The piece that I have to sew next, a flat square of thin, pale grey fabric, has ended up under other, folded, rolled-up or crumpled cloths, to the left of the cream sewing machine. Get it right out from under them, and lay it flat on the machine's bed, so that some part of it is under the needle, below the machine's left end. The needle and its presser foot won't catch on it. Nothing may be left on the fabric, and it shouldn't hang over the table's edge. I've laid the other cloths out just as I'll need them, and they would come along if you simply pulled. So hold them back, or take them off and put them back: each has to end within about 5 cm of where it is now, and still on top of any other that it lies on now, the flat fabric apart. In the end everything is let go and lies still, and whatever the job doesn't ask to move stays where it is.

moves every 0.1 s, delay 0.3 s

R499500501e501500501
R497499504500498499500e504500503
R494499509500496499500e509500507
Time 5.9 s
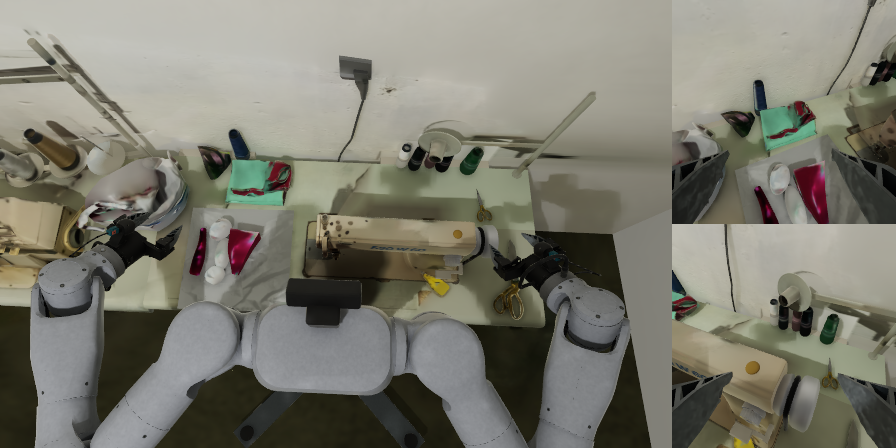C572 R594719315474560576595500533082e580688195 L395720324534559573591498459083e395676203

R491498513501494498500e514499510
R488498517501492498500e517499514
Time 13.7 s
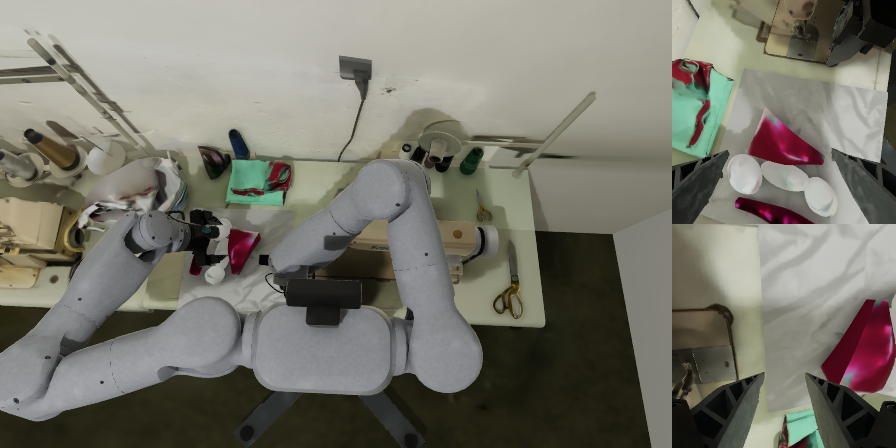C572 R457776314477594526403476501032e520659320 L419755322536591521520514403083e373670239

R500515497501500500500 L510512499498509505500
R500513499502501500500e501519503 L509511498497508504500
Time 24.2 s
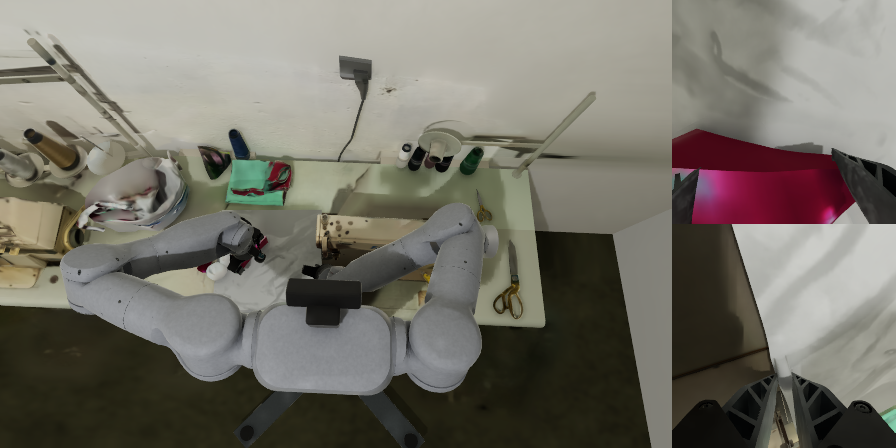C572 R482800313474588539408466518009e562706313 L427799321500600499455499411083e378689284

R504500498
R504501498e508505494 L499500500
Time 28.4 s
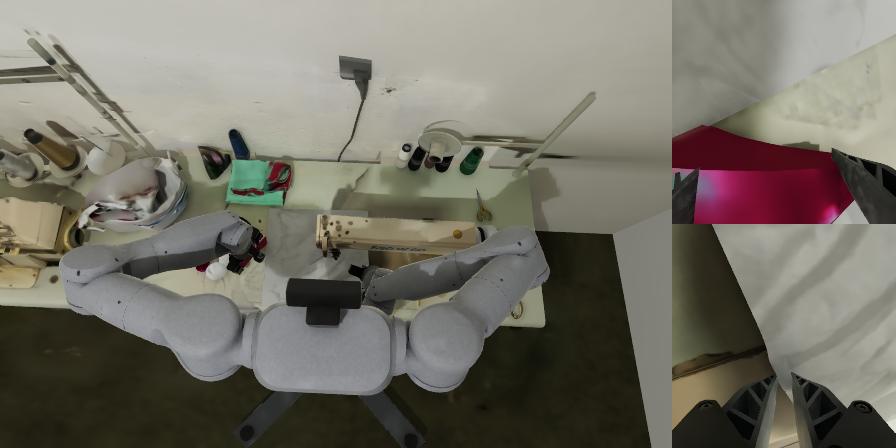C572 R519800313490591541407477528009e590699298 L426799322500600500455500411083e377688284

R511500502
R513500503
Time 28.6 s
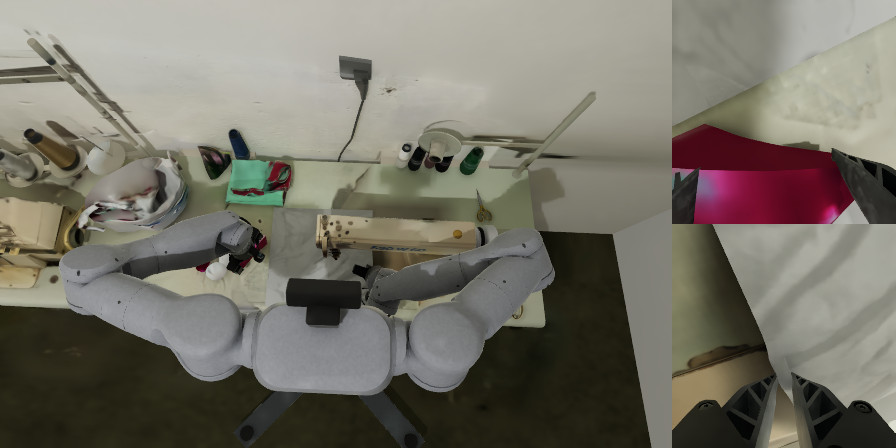C572 R522800314491591541407478529009e591698297 L426799322500600500455500411083e377688284

R514500503500501500493
R513500503
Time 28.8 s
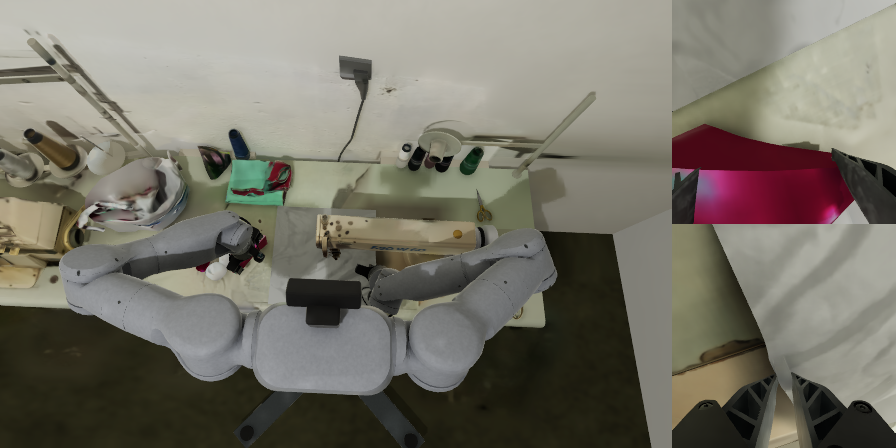C572 R525800314493591541407479529009e592697296 L426799322500600500455500411083e377688284

R512500502500502500493
R511500502
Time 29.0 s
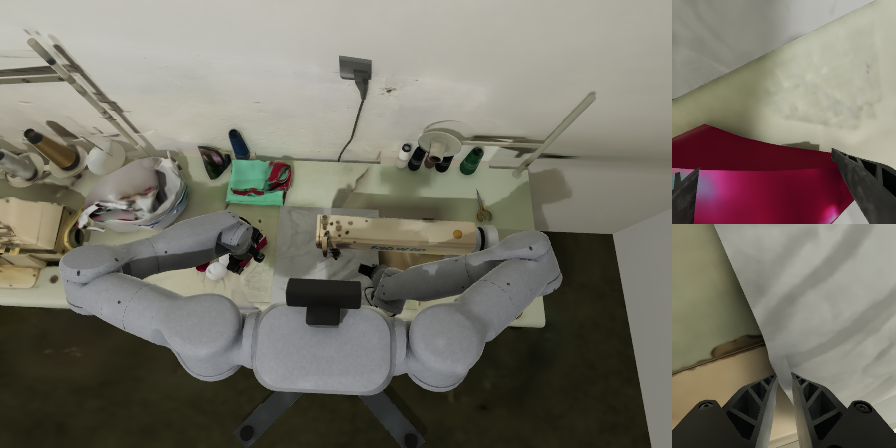C572 R527800314492591541407479529009e594696295 L426799322500600500455500411083e377688284

R509500502
R508500502
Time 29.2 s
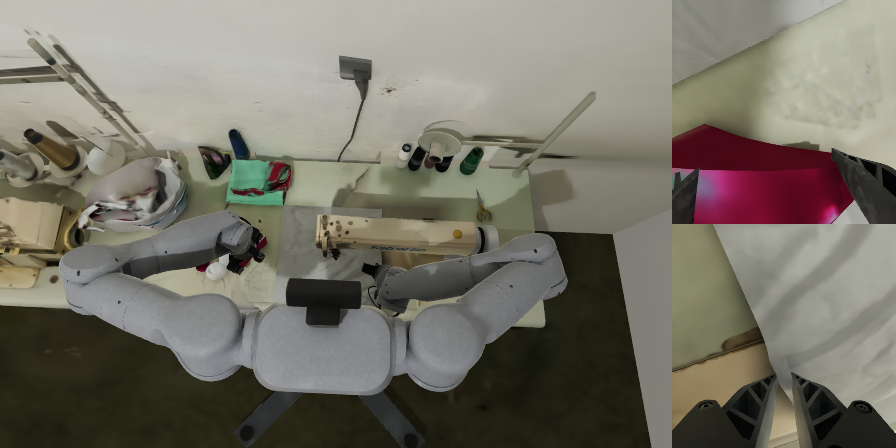C572 R529800315492591541407479530009e595695293 L426799322500600500455500411083e377688284

R508500502
R508500502
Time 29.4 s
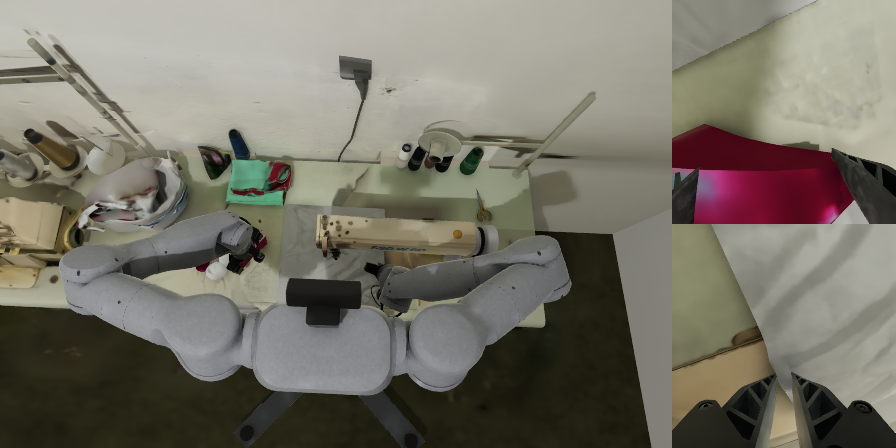C572 R531800315493591541407479531009e597694292 L426799322500600500455500411083e377688284

R507500501500501499493
R506501501501498499493
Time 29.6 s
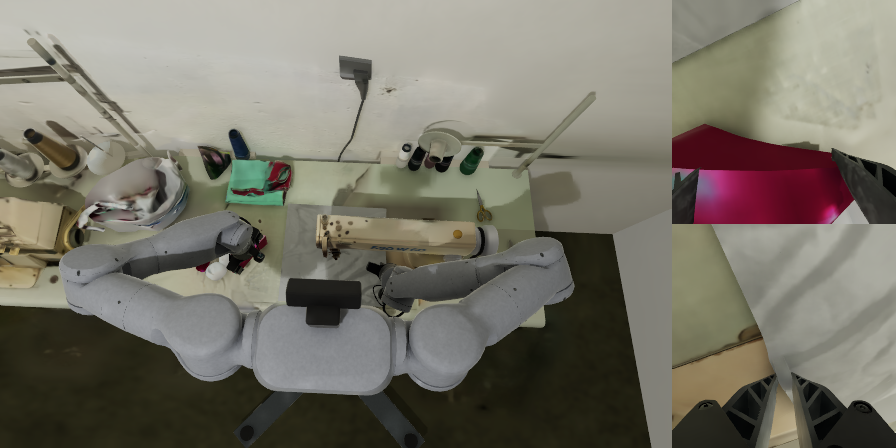C572 R532800315493591541407479531009e597693291 L426799322500600500455500411083e377688284

R505501501501494500493
R506501502500493500493
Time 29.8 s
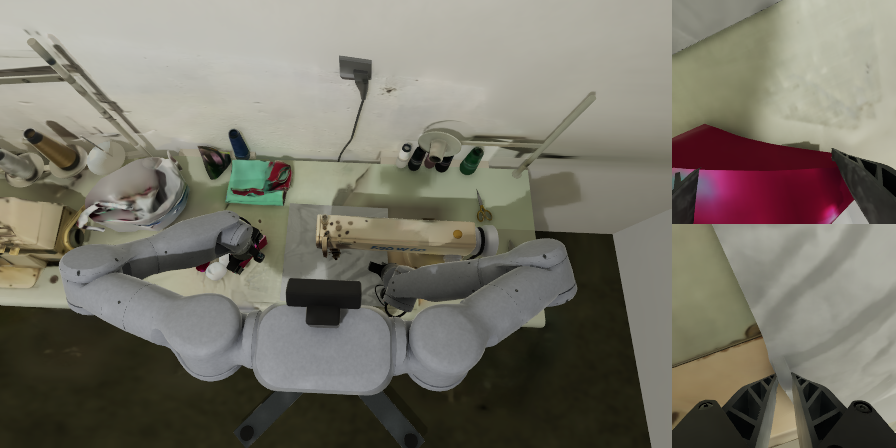C572 R534800315493591541407479531009e598692290 L426799322500600500455500411083e377688284

R507500503500495499493
R506500504501495499493
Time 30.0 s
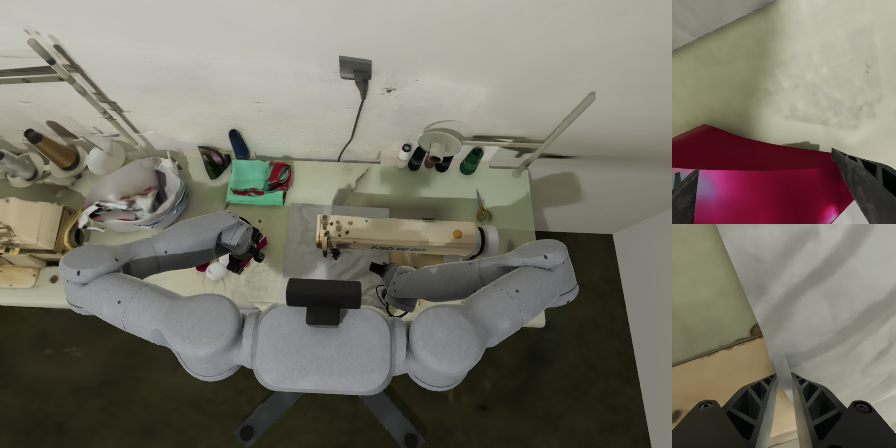C572 R534800315492591541407479528009e599692289 L426799322500600500455500411083e377688284

R505500503501494500493
R506500502501494500493
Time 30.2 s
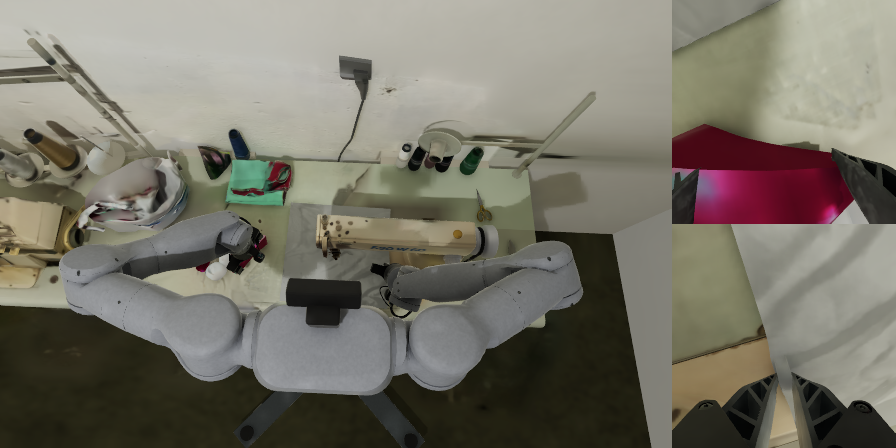C572 R535801315490591540405479524009e600691288 L426799322500600500455499411083e377688284

R506500503501495499493
R505501502500496499493
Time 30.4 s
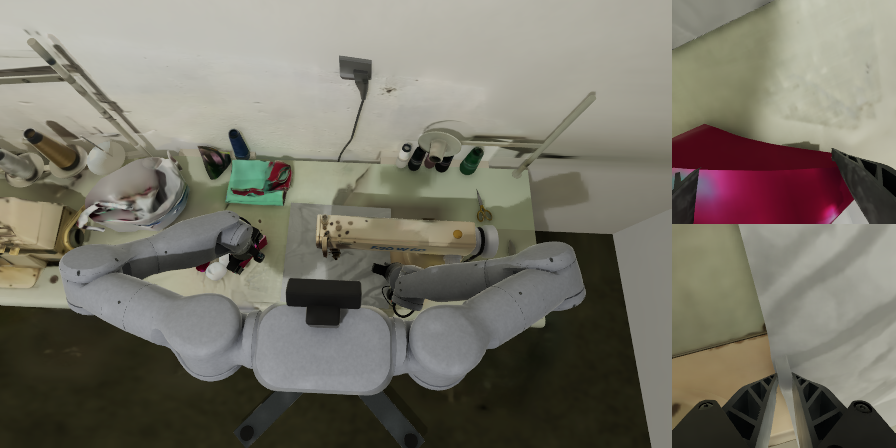C572 R535800316488591540404478520009e601690288 L426799322500600500455499411083e377688284

R504500503500495499493
R505500503501494499493
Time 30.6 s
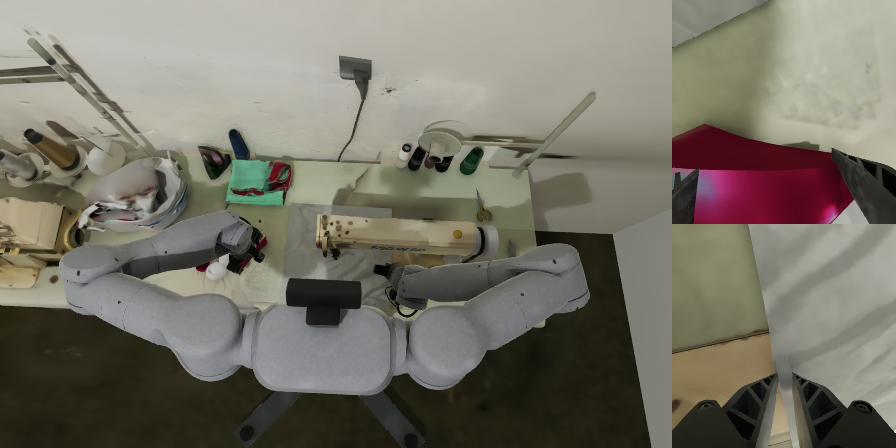C572 R536800316486591540404478516009e601689287 L426799322500600500455499411083e377688284

R506500503501494500493
R506501502500495500493
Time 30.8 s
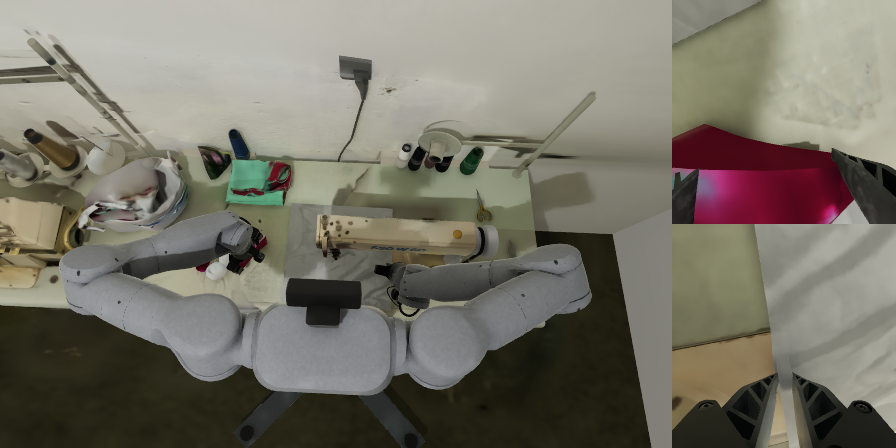C572 R537801316485591539403479512009e602688286 L426799322500600500455499411083e377688284

R506500503501496499493
R503500502
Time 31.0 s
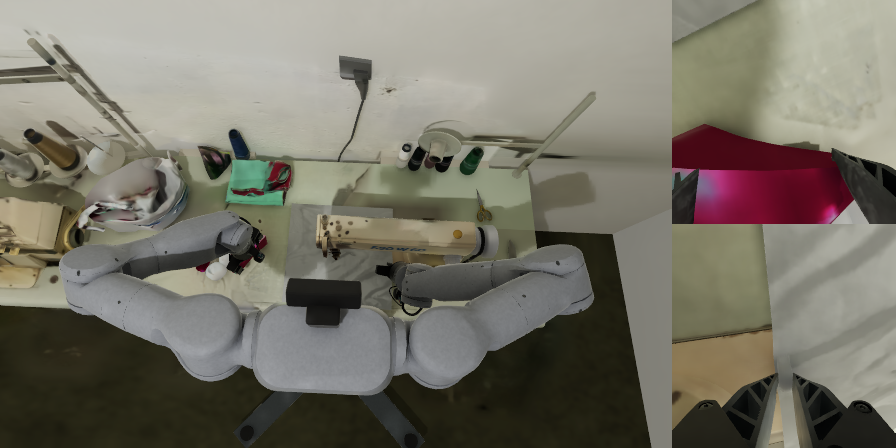C572 R537800316483591539403479508009e602687285 L426799322500600500455499411083e377688284

R502501501
hold
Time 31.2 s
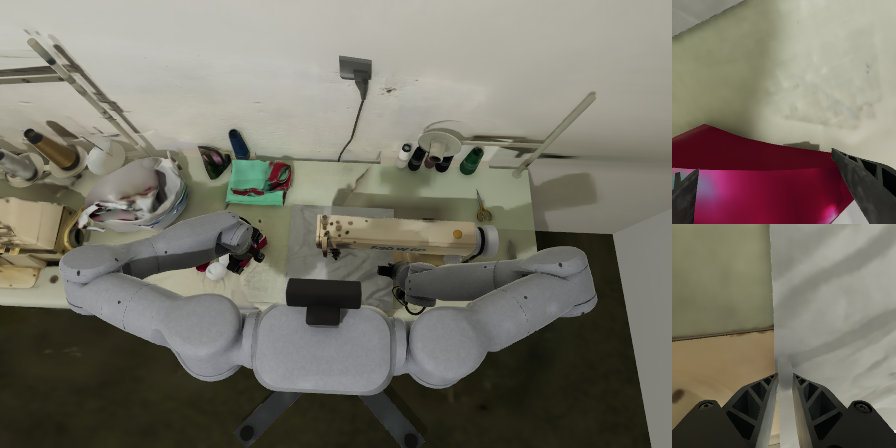C572 R538801316482591538402478504009e603686285 L426799322500600500455499411083e377688284

hold
hold
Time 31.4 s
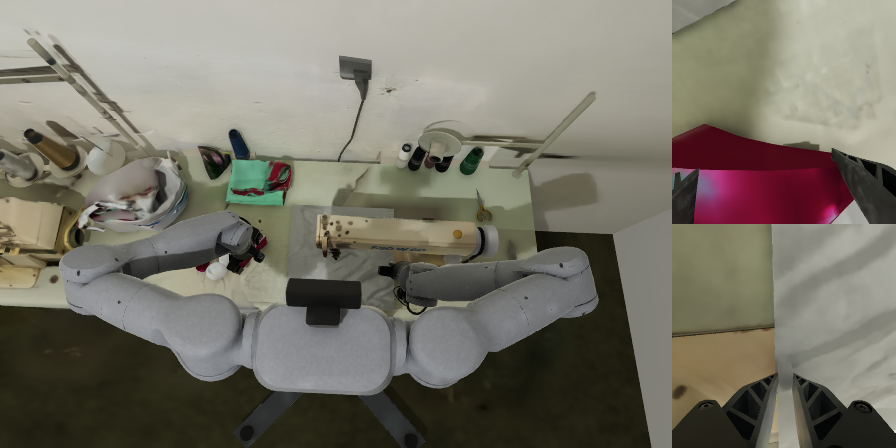C572 R538801316482591538402479503009e603686284 L426799322500600500455499411083e377688284

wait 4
R500500500500500500518 L503496498
R500500500500500500518 L507491496
R500500500500500500513 L510488496
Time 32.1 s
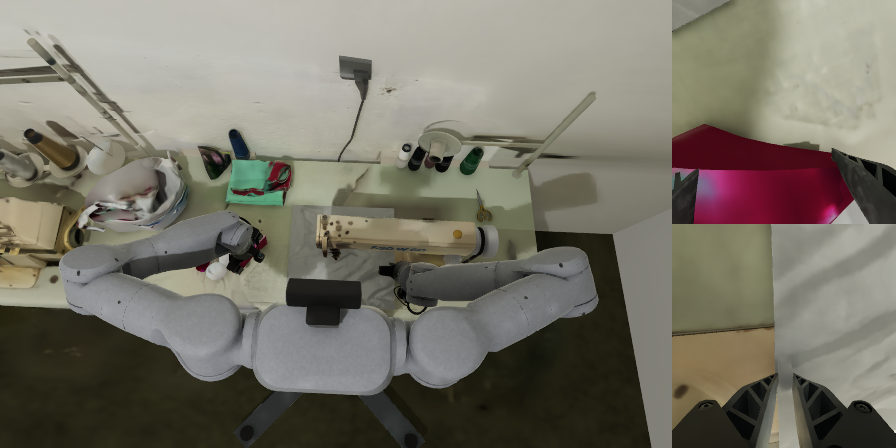C572 R539801316482591538402479503009e603686284 L426799322500600500455499411083e377688284

L511488498
L511488498
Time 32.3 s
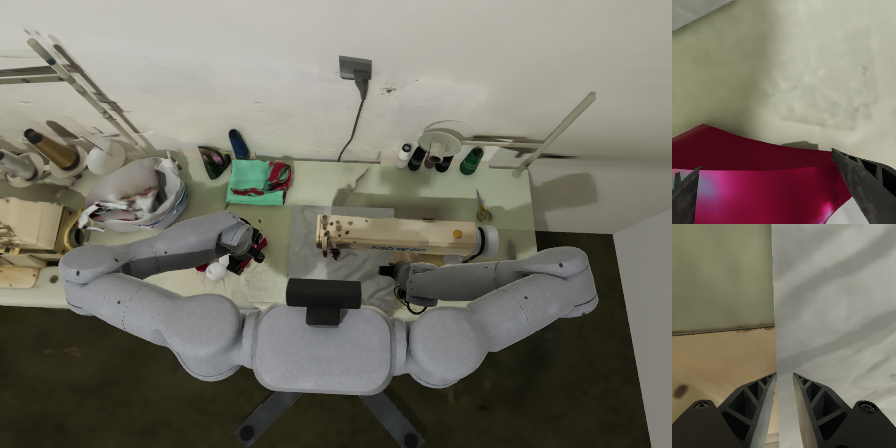C572 R539801316482591538402479503018e603686284 L426798321499600499455499411083e377688283

L508490499
R500500500500500500515 L505489501
